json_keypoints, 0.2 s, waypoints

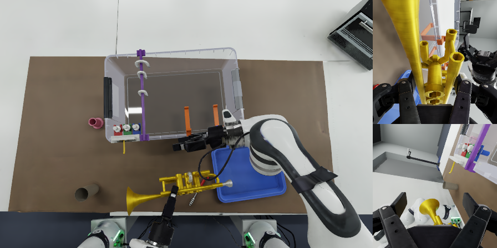R 468 35 301, -17 97 -19, 26 -14 -95, 89. L 305 38 233, 88 -27 -38, 36 -11 93, 57. Camera 460 4 891, 13 -1 -99, 1 -100 1
{"right": {"points": [488.8, -81.3, 324.0, 453.6, 42.3, 352.9, 482.4, 26.8, 249.0]}, "left": {"points": [199.3, 70.3, 279.0, 319.4, 33.5, 269.1, 291.5, 42.3, 197.8]}}

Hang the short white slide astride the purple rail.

{"right": {"points": [474.3, -106.0, 332.3, 453.1, 21.9, 356.0, 460.0, -3.8, 250.3]}, "left": {"points": [199.0, 70.5, 279.4, 311.8, 35.6, 251.1, 298.9, 39.7, 217.7]}}
